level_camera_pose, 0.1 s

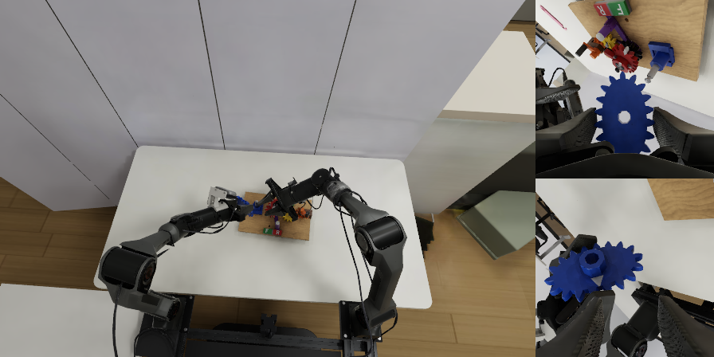R 2 915 404, -79 60 -12, 56 63 -54, 38. L -70 933 419, 73 47 49, -68 54 50, 61. Camera 1091, 1 87 49, 100 -1 0
R501729351421560488556563446038 L483733355573547549432554550061

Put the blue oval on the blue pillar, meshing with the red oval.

R500729351421560488556563446038 L483734348578546544438567540020
